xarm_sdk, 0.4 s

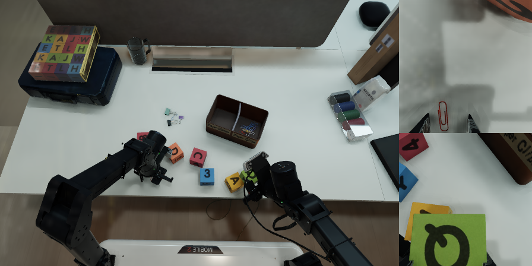R 268 -163 116, 51 36 -78, 57 -82 0, 43. L 290 178 13, -1 1 -100, -44 -90 0, 28. Camera 55 -1 895, 42 2 -91, 3 -100 0
right.set_servo_cartesian([267.7, -163.1, 116.0, -179.7, -38.3, 34.7])
right.set_gripper_position(416)
left.set_servo_cartesian([289.6, 177.5, 12.6, 179.9, 0.9, -25.8])
left.set_gripper_position(268)

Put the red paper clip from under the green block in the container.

right.set_servo_cartesian([267.8, -163.1, 116.0, -179.8, -38.3, 34.7])
right.set_gripper_position(373)
left.set_servo_cartesian([291.0, 178.7, 6.4, 180.0, 1.0, -26.4])
left.set_gripper_position(0)
